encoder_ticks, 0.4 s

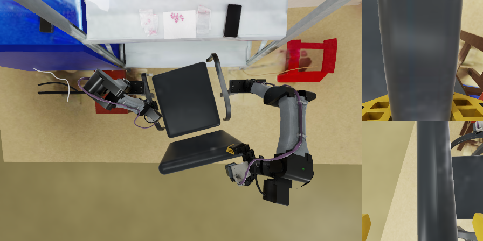R joints 167 107 129 -91 32 57, -349 -187 248, -18 58 -79, 97 24 -5, 93. L joints -132 97 25 -19 1 33, -121 230 -144, 0 3 -100, -26 96 3, 31. Camera -123 -5 866, -8 4 -100, -1 -100 -4
3942,3264,3517,1017,2406,2698,93,548,3153,2328,1835,2062,2424,31

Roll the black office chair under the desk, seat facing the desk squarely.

3942,3264,3517,1016,2406,2698,93,597,3106,2287,1837,2046,2456,0
